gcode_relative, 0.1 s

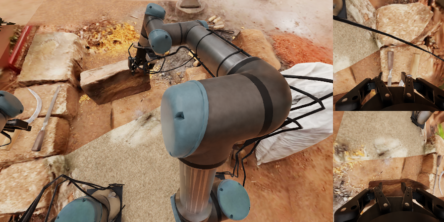R 611 63 250, -12 33 -94, -29 89 35, 63. L 343 578 232, 12 -1 -99, 2 100 -1, 62. Camera 77 -4 831, 45 -9 -89, -10 -99 5

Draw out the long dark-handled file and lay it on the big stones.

M2
